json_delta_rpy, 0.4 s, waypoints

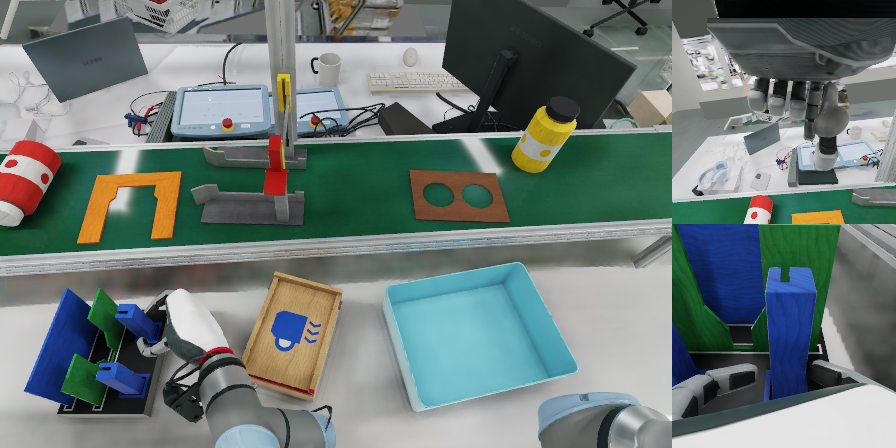R 447 322 86, 3 93 -38, 100 -3 0, 40, tips -27 90 210, -26 150 213, -33 93 138, -54 91 136, -77 93 132. L 629 379 602, 1 1 -100, 100 3 1, 25, tips 4 106 197, 7 150 198, 21 107 130, 41 110 127, 63 116 119. Camera 182 11 825, 56 -6 -83, -4 -100 5

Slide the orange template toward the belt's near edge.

{"right": {"position": {"x": 0.5, "y": -12.0, "z": 8.6}, "rotation": {"roll": 0.0, "pitch": 0.0, "yaw": -0.1}, "grip": 0.46, "thumb": {"thumb_x": 0.0, "thumb_y": 0.3, "thumb_z": -0.1}, "index": {"index_x": 0.0, "index_y": -0.3, "index_z": -0.1}, "middle": {"middle_x": 0.0, "middle_y": 0.0, "middle_z": 0.1}, "ring": {"ring_x": 0.0, "ring_y": 0.0, "ring_z": 0.2}}, "left": {"position": {"x": 0.0, "y": 0.2, "z": 0.1}, "rotation": {"roll": 0.0, "pitch": -0.1, "yaw": -0.1}, "grip": 0.11, "thumb": {"thumb_x": -0.3, "thumb_y": 6.7, "thumb_z": -3.8}, "index": {"index_x": 0.1, "index_y": -6.6, "index_z": -3.3}, "middle": {"middle_x": -0.1, "middle_y": 0.0, "middle_z": -0.2}, "little": {"little_x": -0.1, "little_y": 0.0, "little_z": -0.2}}}
